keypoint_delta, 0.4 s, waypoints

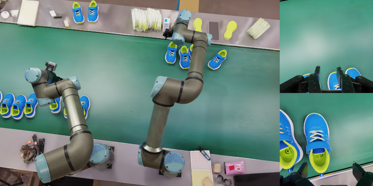R 220 1620 930, -13 99 4, -95 -14 29, 87. L -481 1485 592, 13 94 31, 93 0 -37, 35. Camera 1714, 0 95 32, 100 0 0

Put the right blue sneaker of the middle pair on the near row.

R493566501447492516559510483 L500500500504500499495500502
